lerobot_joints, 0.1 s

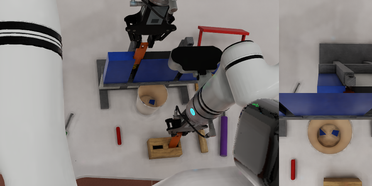R joints 78 97 22 97 71 -69 -84, 229 -49 92, 3 0 -100, 5 -100 0, 18. L joints -95 -81 142 64 -101 -87 -64, 352 56 271, -1 0 -100, 5 -100 0, 18. Camera -2 201 860, 38 -20 -90, -8 -98 18
{"right_j1.pos": 78.0, "right_j2.pos": 96.9, "right_j3.pos": 21.7, "right_j4.pos": 96.5, "right_j5.pos": 70.9, "right_j6.pos": -69.0, "right_j7.pos": -84.3, "right_grip.pos": 29, "left_j1.pos": -94.5, "left_j2.pos": -81.4, "left_j3.pos": 141.9, "left_j4.pos": 63.5, "left_j5.pos": -100.8, "left_j6.pos": -87.4, "left_j7.pos": -63.9, "left_grip.pos": 30}

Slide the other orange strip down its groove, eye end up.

{"right_j1.pos": 78.0, "right_j2.pos": 96.9, "right_j3.pos": 21.7, "right_j4.pos": 96.5, "right_j5.pos": 70.9, "right_j6.pos": -69.0, "right_j7.pos": -84.3, "right_grip.pos": 0, "left_j1.pos": -92.0, "left_j2.pos": -83.7, "left_j3.pos": 143.5, "left_j4.pos": 64.3, "left_j5.pos": -98.6, "left_j6.pos": -83.9, "left_j7.pos": -64.5, "left_grip.pos": 0}
